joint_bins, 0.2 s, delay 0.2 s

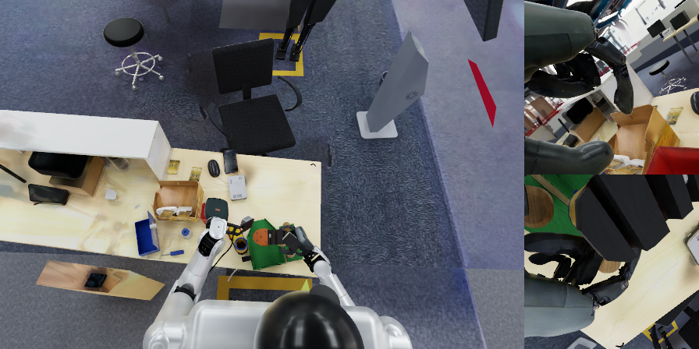R joints -2 -3 28 -97 18 11 10, 347 -57 162, 5 85 -52, 100 -1 9, 55, tips 23 87 132, 2 164 142, -23 94 76, -48 99 82, -69 120 74. L joints -23 7 -24 -113 -67 -66 34, 423 190 254, 20 23 -95, -98 8 -19, 33, tips 20 -64 80, 10 -140 139, -18 -101 65, -33 -120 76, -54 -128 64. Camera 46 55 1357, 45 -2 -89, -1 -100 2

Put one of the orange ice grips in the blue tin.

128 128 128 128 128 128 128 13 128 128 128 128 128 128 128 128 128 128 128 128 128 128 128 131 126 129 128 130 131 127 85 128 128 128 128 128 128 128 128 128 128 128 128 128 128 128
